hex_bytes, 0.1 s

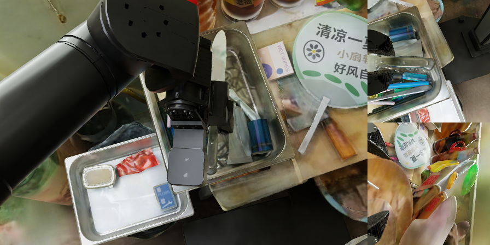R 682 479 273, -50 58 65, 80 2 60, 92. L 58 622 171, 21 98 -2, -97 21 9, 23. Camera 757, 1 96 28, 100 -1 0

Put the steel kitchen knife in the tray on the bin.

8008008008008008000008088187F9800800800FFF
